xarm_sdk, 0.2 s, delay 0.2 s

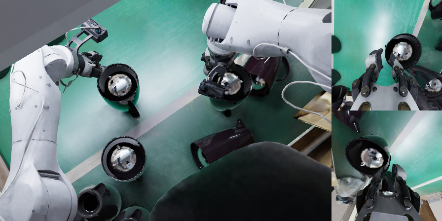R 452 -266 211, -4 -3 -100, 74 67 -5, 20. L 617 40 224, 16 -48 -86, -91 -41 5, 17. Camera 184 38 1045, 26 -13 -96, -45 -89 0
right.set_servo_cartesian([452.3, -265.5, 211.3, -177.3, -0.4, 131.8])
right.set_gripper_position(139)
left.set_servo_cartesian([616.6, 39.6, 224.1, 176.4, -30.0, -64.1])
left.set_gripper_position(121)

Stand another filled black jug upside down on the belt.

right.set_servo_cartesian([454.8, -266.4, 181.5, -180.0, -0.5, 124.8])
right.set_gripper_position(141)
left.set_servo_cartesian([616.6, 39.6, 224.2, 176.4, -30.0, -64.1])
left.set_gripper_position(132)
